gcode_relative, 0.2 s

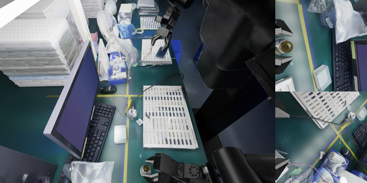R 188 -308 203, 38 37 -85, 71 -71 0, 81. L 294 357 85, 69 -19 -70, -26 -97 0, 44. Camera 334 431 681, -1 -62 -78, -100 3 -1

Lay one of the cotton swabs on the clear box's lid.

T1 G91 G1 X0.0 Y0.0 Z0.0 A0.0 B0.0 C0.0 S80.9
T2 G91 G1 X-16.9 Y3.3 Z19.1 A0.0 B0.0 C0.0 S44.2
